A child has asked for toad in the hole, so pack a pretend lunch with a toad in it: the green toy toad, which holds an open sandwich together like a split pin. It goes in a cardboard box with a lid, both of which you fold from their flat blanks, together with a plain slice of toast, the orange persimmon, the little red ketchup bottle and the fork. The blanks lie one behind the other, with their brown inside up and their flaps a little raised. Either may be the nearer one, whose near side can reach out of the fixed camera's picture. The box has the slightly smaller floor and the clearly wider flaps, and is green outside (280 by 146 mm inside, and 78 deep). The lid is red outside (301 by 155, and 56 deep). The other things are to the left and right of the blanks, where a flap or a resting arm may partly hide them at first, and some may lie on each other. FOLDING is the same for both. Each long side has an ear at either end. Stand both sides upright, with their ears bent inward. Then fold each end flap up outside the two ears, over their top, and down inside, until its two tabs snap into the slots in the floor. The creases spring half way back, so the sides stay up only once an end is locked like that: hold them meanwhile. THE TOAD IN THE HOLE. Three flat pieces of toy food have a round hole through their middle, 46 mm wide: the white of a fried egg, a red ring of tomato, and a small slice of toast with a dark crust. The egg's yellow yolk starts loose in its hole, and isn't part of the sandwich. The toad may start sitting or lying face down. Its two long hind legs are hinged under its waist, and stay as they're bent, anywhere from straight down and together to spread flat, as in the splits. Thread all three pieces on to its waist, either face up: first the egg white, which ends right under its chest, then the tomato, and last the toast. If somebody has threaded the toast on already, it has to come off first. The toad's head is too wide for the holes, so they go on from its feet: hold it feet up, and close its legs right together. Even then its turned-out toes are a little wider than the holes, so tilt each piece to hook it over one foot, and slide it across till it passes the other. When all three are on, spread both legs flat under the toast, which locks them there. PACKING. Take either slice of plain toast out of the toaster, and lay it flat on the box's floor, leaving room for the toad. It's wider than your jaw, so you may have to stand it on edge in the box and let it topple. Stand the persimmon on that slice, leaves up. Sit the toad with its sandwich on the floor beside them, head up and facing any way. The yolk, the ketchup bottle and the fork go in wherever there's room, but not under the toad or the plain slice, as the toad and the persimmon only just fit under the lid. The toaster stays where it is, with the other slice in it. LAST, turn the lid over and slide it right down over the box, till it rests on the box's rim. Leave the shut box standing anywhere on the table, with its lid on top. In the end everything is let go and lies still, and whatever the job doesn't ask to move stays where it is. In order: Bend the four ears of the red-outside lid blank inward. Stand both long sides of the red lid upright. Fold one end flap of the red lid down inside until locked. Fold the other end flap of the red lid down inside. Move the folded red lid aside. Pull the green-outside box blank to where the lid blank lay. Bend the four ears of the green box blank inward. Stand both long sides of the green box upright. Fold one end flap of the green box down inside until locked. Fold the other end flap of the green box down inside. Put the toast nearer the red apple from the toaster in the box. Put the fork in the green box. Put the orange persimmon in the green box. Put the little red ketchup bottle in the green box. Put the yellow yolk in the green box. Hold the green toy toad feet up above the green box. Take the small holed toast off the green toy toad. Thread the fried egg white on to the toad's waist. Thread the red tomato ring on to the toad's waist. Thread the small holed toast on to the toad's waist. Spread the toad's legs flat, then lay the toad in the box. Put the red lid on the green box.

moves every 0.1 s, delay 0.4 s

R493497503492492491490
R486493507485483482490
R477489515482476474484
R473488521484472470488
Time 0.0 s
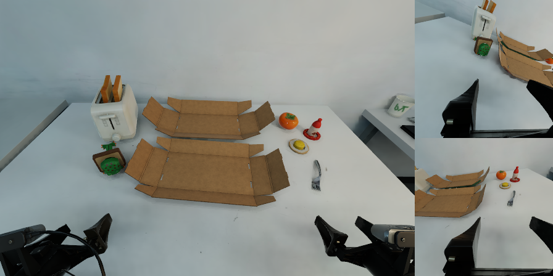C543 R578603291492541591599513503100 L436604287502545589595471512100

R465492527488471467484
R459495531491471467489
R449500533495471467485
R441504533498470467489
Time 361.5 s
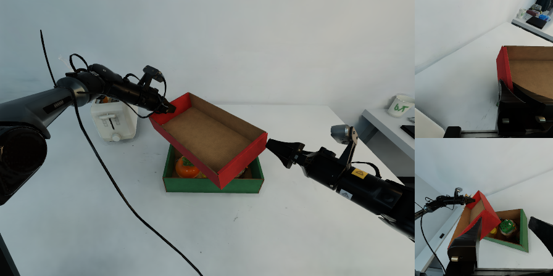C543 R538577315431521569561569539095 L473579369567557547560496420008

R472504477490488507500 L502491490508504495492
R484500496497496503500 L503500494501502497492
R493498504 L504505495498502498492
R498497505 L504506496497502498492
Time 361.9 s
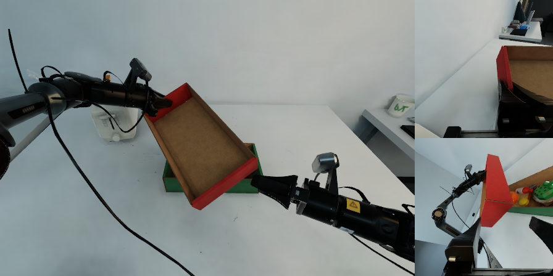C543 R526582296411519542535587536099 L472570364576540552551514415008

R500497505 L503505496497502498492
R500497505 L503505496497502498492
R500497505 L503506496497502498492
R500497504 L504505496497502498492
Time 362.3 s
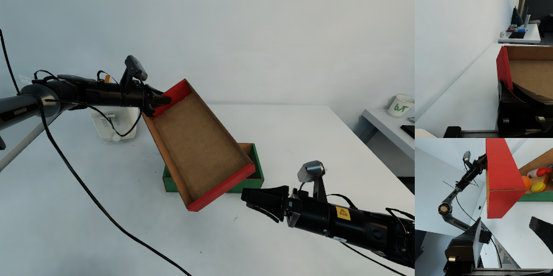C543 R522583294409518537531589533099 L472569363576538552550516415008

R500497504 L504505496497502498492
R500497504 L504505496497502498492
R500497504 L504505496497502498492
R500497504 L504505496497502498492
R500497504 L503505496497501498492
R500497504 L502505498497501498492
R500498503 L501505499
L501504499
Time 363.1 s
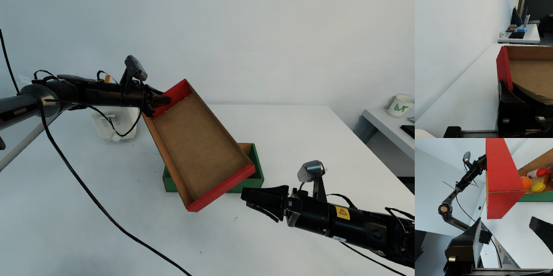C543 R522583294409518537531589533099 L473569363577538551550516415008

L501504500
L500504500
L500504501
L500504501
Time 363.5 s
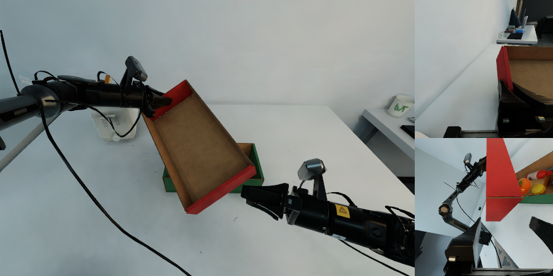C543 R522582295409517538531589534099 L473569362578538550549514414008

L500504500
L500504500
L500504501
L500504501
R487497502500501500496 L500504501
R474493505 L500504501
R469496509499501500492 L500504500
R471500512499502500494 L500503500
R476503511500501500492 L500502500
R478503510500501500494 L500502500
R486502506500500500492 L500502500
